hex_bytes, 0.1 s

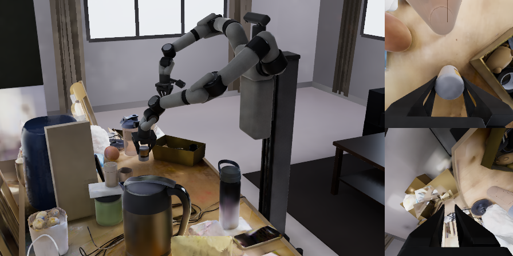R -141 633 2169, 0 100 -1, -36 -1 -93, 21. L -224 779 1826, -10 96 25, 93 -1 38, 51. Camera 845, 0 34 94, 100 0 0

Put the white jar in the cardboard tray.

800800800800800800C4182D80775C7F88017F9E71
